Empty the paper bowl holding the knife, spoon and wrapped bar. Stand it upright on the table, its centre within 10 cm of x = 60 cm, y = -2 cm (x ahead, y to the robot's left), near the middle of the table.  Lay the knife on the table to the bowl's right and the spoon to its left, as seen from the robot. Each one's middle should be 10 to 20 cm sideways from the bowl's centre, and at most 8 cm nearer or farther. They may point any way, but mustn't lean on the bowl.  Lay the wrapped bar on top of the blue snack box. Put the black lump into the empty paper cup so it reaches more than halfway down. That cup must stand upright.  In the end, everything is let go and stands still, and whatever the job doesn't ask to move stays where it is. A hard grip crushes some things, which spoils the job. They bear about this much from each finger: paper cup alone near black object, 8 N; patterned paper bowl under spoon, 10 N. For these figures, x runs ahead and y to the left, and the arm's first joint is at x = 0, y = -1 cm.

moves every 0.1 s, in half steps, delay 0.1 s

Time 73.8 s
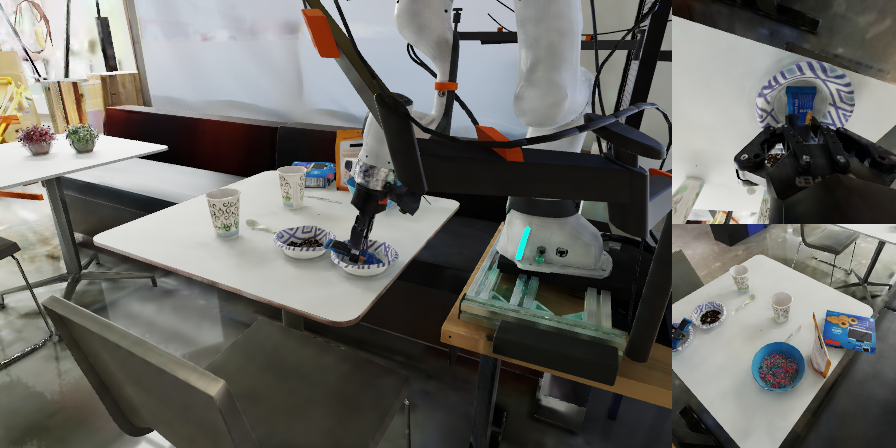C522 R511607471481598505471499404040e572449488

R510342505506484500490e717420320
R517358511508484501490e701432337
R518330521510478501490e740442350
R524348522508478503490e720454377
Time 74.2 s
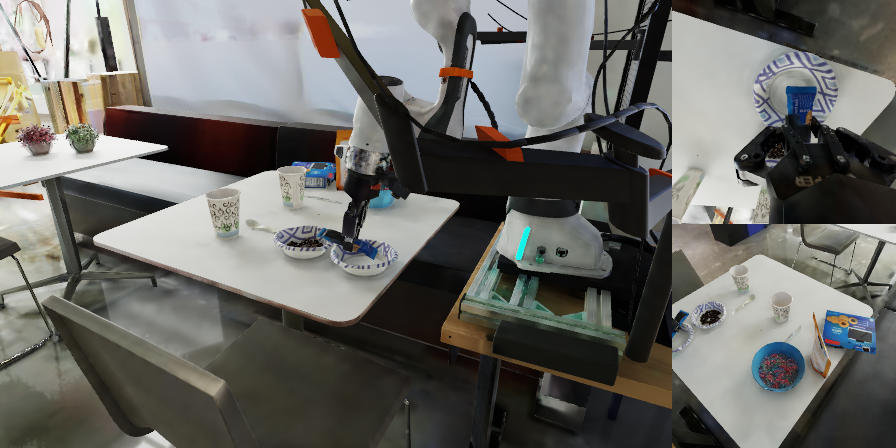C522 R508599469483598505472501404040e581444478

R524320526506474500490e747466399
R527346516502476502490e716478427
R511344533500474502490e690490455
R496356558502472502490
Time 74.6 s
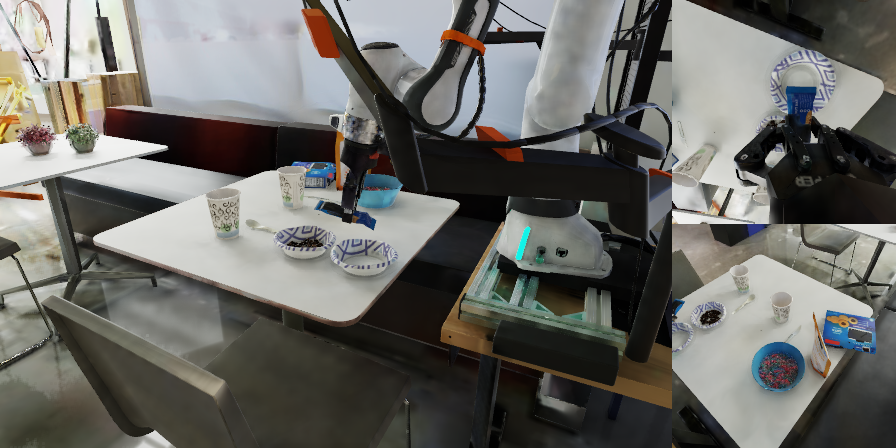C522 R507582473485598509479506402040e599439467

R484398583504476500490
R471434590502480498490
R465464588500482496490
R471484568500484494490
